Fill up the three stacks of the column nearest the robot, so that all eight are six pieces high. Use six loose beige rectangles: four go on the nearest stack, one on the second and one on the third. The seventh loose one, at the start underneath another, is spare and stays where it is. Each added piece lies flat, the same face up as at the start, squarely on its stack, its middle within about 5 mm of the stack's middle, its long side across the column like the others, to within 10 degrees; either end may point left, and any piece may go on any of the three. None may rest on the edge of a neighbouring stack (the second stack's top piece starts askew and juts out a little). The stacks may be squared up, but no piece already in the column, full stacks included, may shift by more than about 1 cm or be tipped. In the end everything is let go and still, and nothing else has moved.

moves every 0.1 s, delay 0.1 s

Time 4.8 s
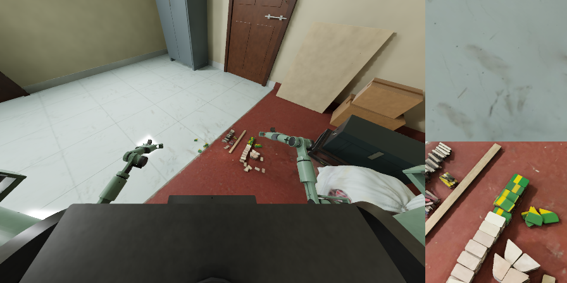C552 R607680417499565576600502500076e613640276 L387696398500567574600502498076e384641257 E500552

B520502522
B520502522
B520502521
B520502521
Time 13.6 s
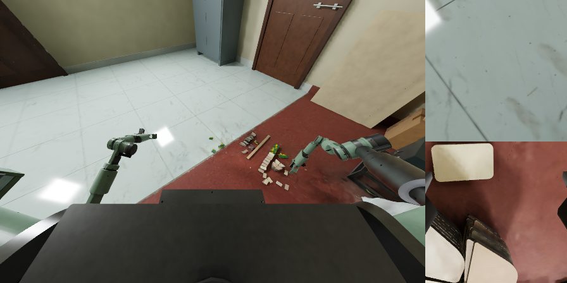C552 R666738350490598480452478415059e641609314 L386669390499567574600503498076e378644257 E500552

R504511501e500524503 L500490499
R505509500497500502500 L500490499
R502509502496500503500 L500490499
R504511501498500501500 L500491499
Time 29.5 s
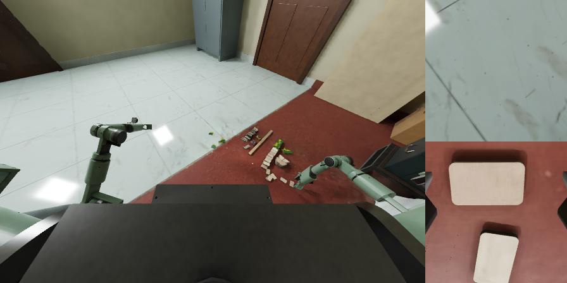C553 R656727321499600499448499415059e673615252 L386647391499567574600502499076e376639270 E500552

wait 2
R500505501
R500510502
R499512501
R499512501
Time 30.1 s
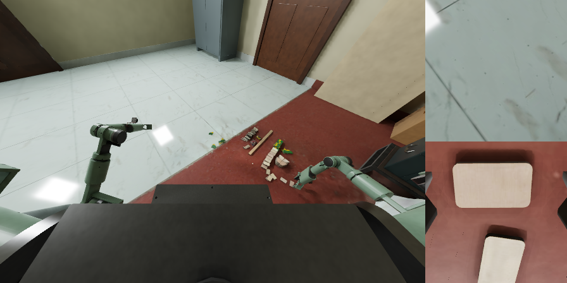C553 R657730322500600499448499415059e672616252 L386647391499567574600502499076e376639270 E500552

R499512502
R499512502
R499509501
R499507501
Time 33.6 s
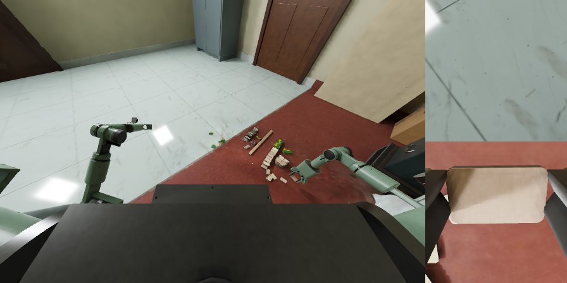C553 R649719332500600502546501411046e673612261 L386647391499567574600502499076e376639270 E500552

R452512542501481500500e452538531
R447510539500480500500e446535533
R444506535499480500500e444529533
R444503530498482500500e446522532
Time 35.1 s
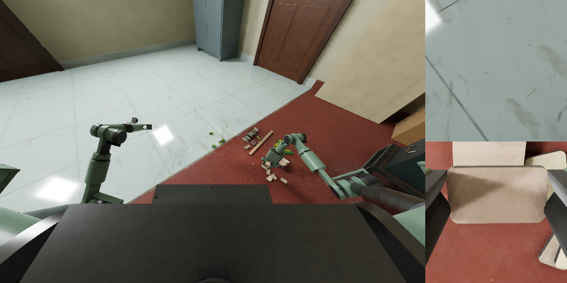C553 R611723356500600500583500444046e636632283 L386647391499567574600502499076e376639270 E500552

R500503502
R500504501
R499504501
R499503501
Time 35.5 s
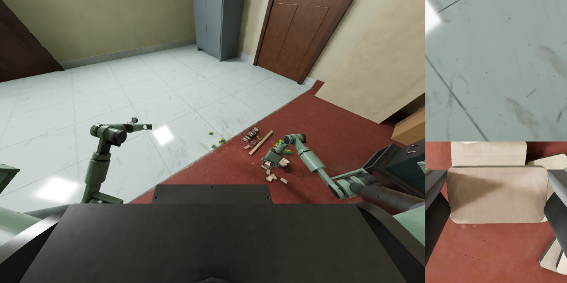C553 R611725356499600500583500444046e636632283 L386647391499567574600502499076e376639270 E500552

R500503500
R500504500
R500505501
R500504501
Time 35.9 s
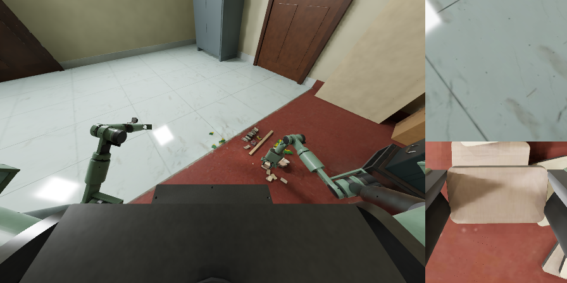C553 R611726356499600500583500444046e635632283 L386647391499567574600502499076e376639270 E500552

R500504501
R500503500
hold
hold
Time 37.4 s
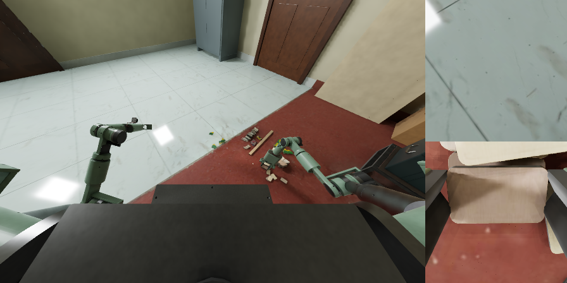C553 R611733358499600500583500444046e633632285 L386647391499567574600502499076e376639270 E500552

R500501501
R500501501500500499515
R500501500500500499515
R500500500500500500512
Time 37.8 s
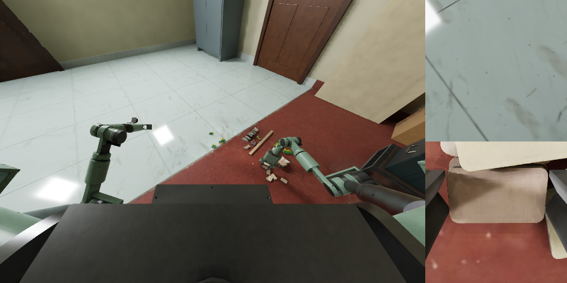C553 R611733358500600500583500444057e632632286 L386647391499567574600502499076e376639270 E500552

hold
R500494500500499500500
R500489499500497500500
R502491494500490500500
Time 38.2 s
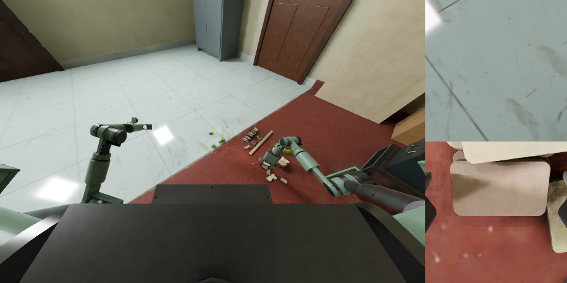C553 R610731358500600500584500446059e633632285 L386647391499567574600502499076e376639270 E500552

R503493490500483500500
R503496489500482500500
R504499488500483500500
R504500487500483500500
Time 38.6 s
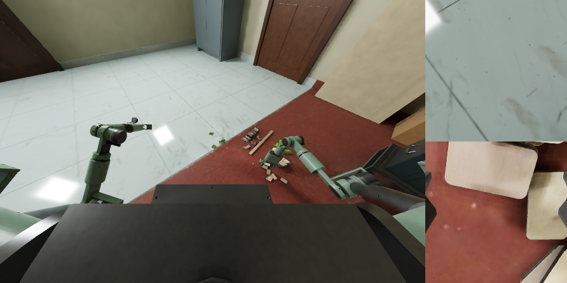C553 R611729354500600500595500470059e638632282 L386647391499567574600502499076e376639270 E500552

R504501487500482500500
R504501488500482500500
R504501488500483499500
R503501488500483499500
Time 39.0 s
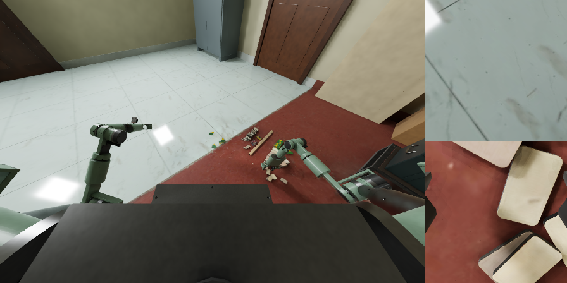C553 R613729349500600500600500497059e643631278 L386647391499567574600502499076e376639270 E500552

R503501487500482500500
R504500487500483500500
R504500488500483500500
R504501488500482500500
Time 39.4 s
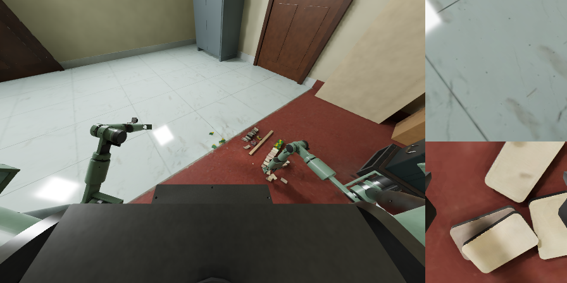C553 R614729343500600500597500525059e648629275 L386647391499567574600502499076e376639270 E500552

R504501488499483500500
R502501493499491500500
R502500494500492500500
R502500492500488500500
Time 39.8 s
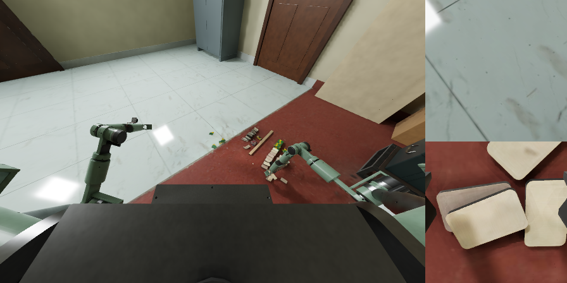C553 R615729339500600500590501543059e652628273 L386647391499567574600502499076e376639270 E500552

R502501492500489500500
R502501493500490500500
R502501493500490500500
R502501494500491500500
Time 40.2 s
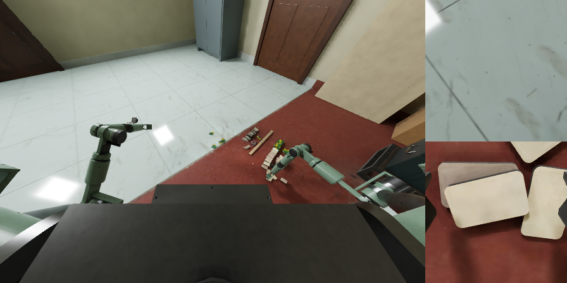C553 R616729336500600500582501558059e655627272 L386647391499567574600502499076e376639270 E500552

R502501494500492500500
R501502495500493500500
R501503496500494500500
R501503497500494500500
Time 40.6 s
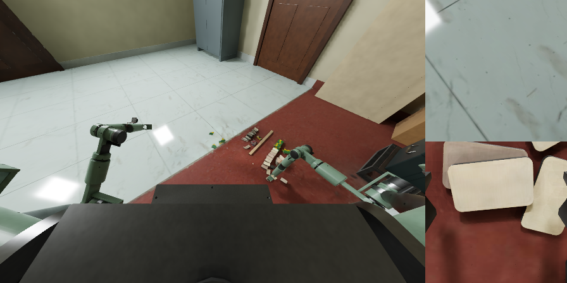C553 R616730334500600500575501566059e656626271 L386647391499567574600502499076e376639270 E500552

R501502497500495500500
R501502497500495500500
R501502498500495500500
R500503499
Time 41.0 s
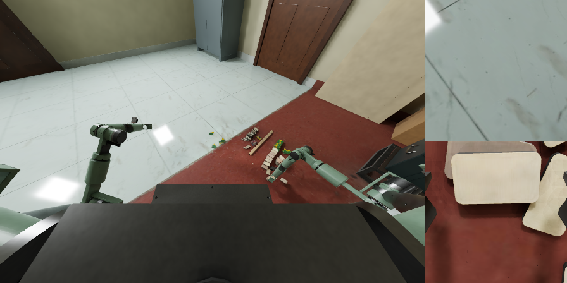C553 R616731333499600500569501572059e657625270 L386647391499567574600502499076e376639270 E500552

R500504500
R500504500
R500503500
R499504500
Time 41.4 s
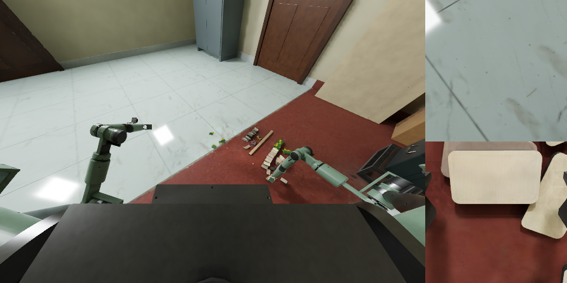C553 R617732333499600500569501572059e657626270 L386647391499567574600502499076e376639270 E500552

R499504501
R499504501
R500503501
hold
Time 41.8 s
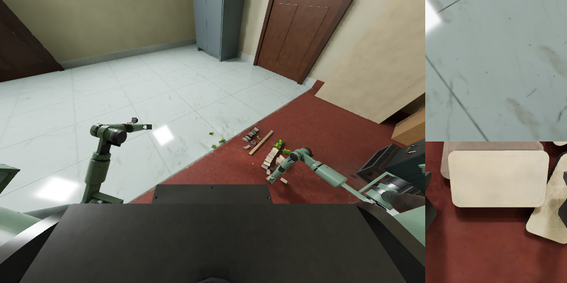C553 R617734332500600499569501572059e657626270 L386647391499567574600502499076e376639270 E500552

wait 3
R499499501
R498498502
R498501502
R499505501
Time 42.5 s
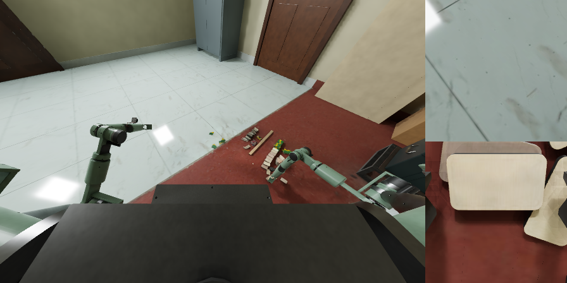C553 R616734333500600499569501572059e656626271 L386647391499567574600502499076e376639270 E500552

R499504500
R499503500
R500502500500500500481
R500501500500500500481
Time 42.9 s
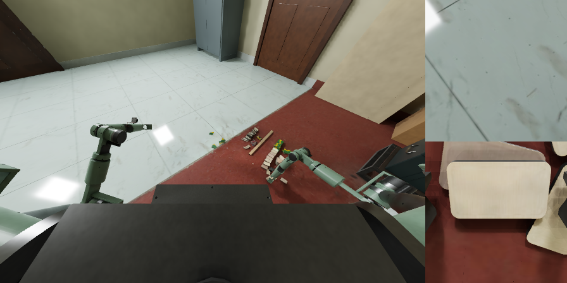C553 R616735333500600499569501572054e655627271 L386647391499567574600502499076e376639270 E500552

R500500500500500500487
R500500500500500500495
R500500500500500500494
R500500500500500500494
R500495500500502500504
R500489501500504500500
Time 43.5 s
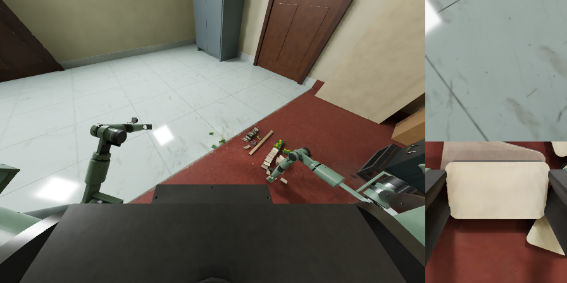C553 R616734333500600499569501572046e655627271 L386647391499567574600502499076e376639270 E500552

R499490504500510500500
R499491507500516499500
R497493509500517500500
R496495509500517500500
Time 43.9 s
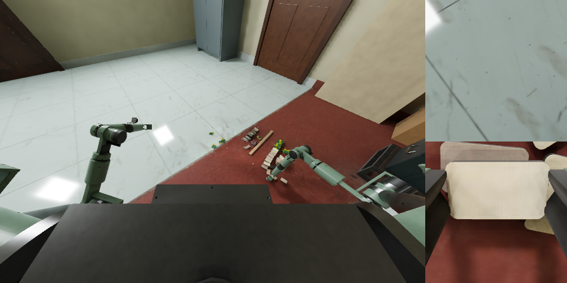C553 R615730335500600499583501556046e654627272 L386647391499567574600502499076e376639270 E500552

R497495510500518500500
R497496511500518500500
R497496511501518500500
R496496511501517500500
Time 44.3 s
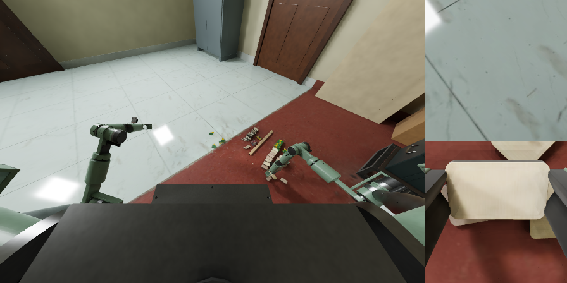C553 R614728340500600500595500531046e650629274 L386647391499567574600502499076e376639270 E500552

R497496511500517500500
R497496511500518500500
R496496511500518500500
R496497511500517500500
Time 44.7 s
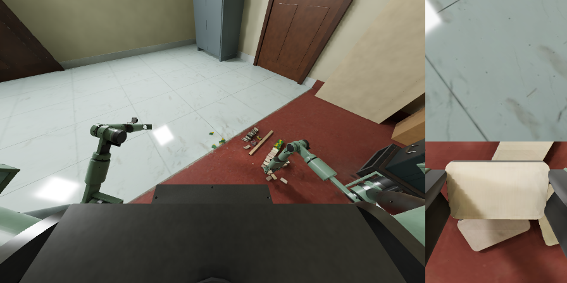C553 R613726345500600500600500503046e646630276 L386647391499567574600502499076e376639270 E500552

R497497511500517500500
R497496510500517500500
R498498506500510500500
R498498506500509500500
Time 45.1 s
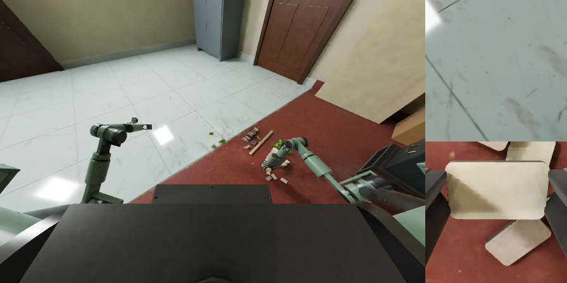C553 R612725349500600500598500481046e642631279 L386647391499567574600502499076e376639270 E500552

R498497508500512500500
R497498507500511501500
R498499506500510500500
R498498506500510500500
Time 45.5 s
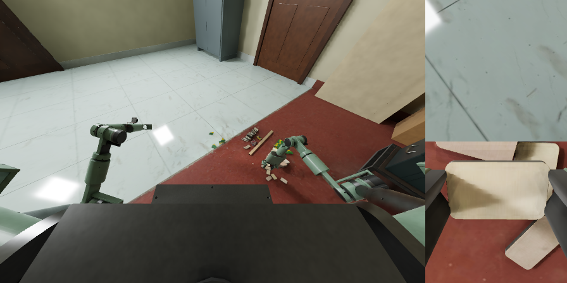C553 R611724352500600499594500465046e639632280 L386647391499567574600502499076e376639270 E500552

R498498506500509500500
R499499505500508500500
R499501505500507500500
R499502505500506500500
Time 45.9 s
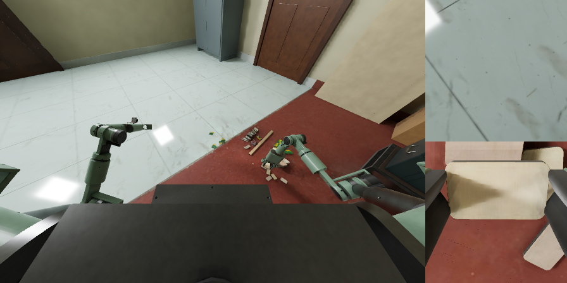C553 R611724354500600499588499453046e637632282 L386647391499567574600502499076e376639270 E500552

R499501504501506500500
R499501503501505500500
R499502503500505500500
R499501503500504500500
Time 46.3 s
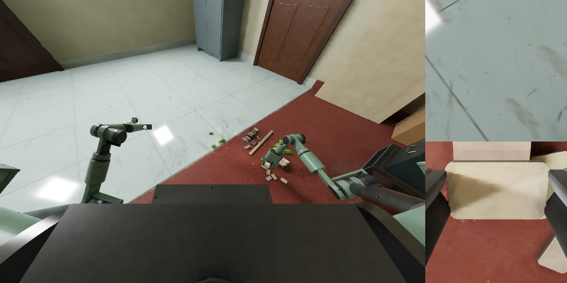C553 R611725355500600500584500446046e636632283 L386647391499567574600502498076e376639270 E500552

R499502502
R500504501
R500504501
R500503500
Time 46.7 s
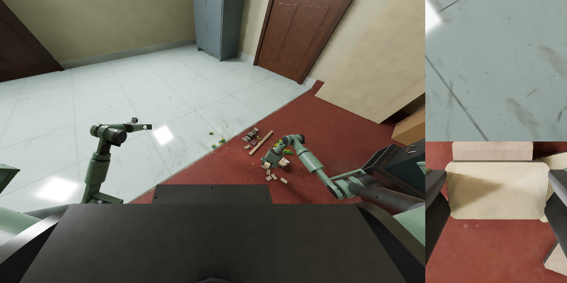C553 R610726356500600500583500444046e635632283 L386647391499567574600502499076e376639270 E500552

R500503501
R500504501
R500504500
R500503500
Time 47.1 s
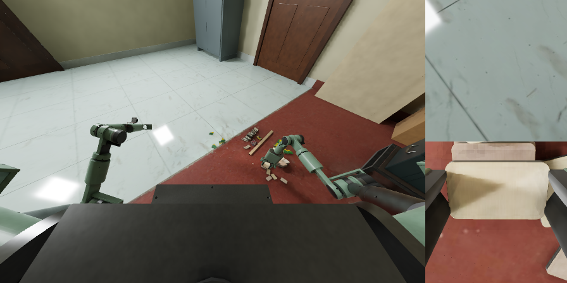C553 R610727356500600500583500444046e634633283 L386647391499567574600502499076e376639270 E500552

hold
hold
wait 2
R499503501
R499506503
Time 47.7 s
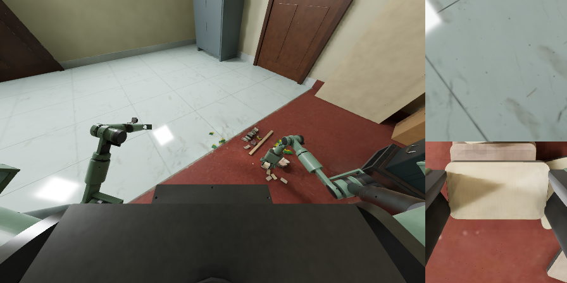C553 R610728356500600500583500444046e634633283 L386647391499567574600502499076e376639270 E500552

R500508502
R500508501
R501506501
R501504501
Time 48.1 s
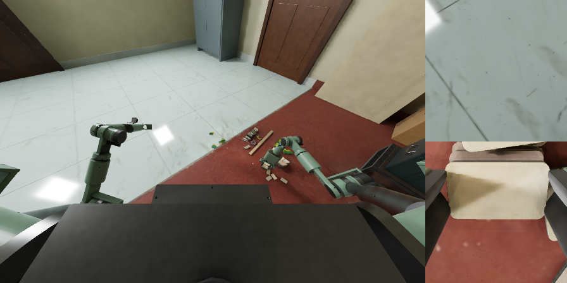C553 R610731357500600500583500444046e633633284 L386647391499567574600502499076e376639270 E500552

R501503501
R500503502
R500502501
R500501501
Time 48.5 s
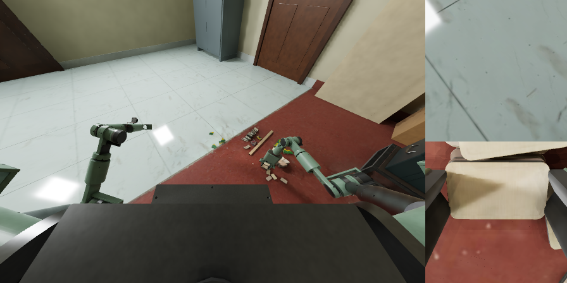C553 R611732357500600500583500444046e633633285 L386647391499567574600502499076e376639270 E500552

R500501501500500500515
R500500500500500500515
R500499500500500500512
hold
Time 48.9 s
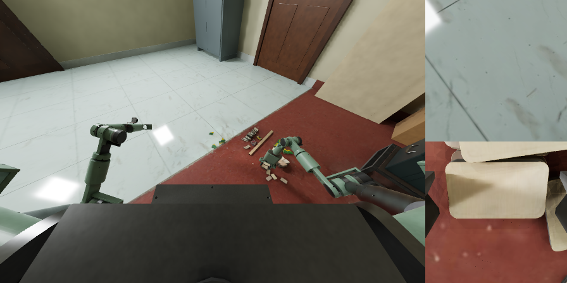C553 R611732358500600500583500444059e632633285 L386647391499567574600502499076e376639270 E500552

R500495500500502500500
R500489500500504500500
R501490500500511500500
R501492499500517500500
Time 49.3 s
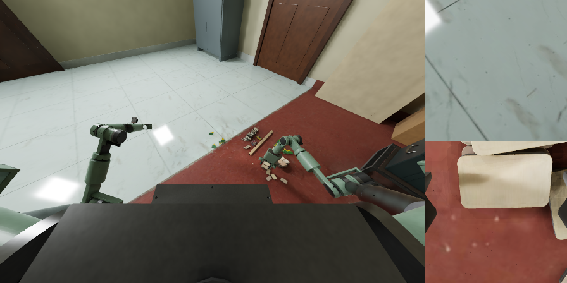C553 R610728358500600500578500437059e632633284 L386647391499567574600502499076e376639270 E500552

R500492499500517500500
R501492499500517500500
R502493498500518500500
R502494496500518500500
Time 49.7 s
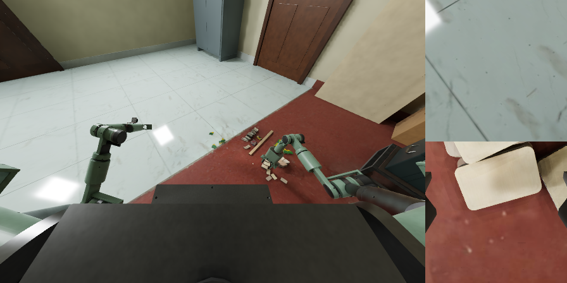C553 R611725358500600500558500418059e632633283 L386647391499567574600502499076e376639270 E500552

R502495495500518500500
R503497494500518500500
R504500494500517500500
R505501494500517500500
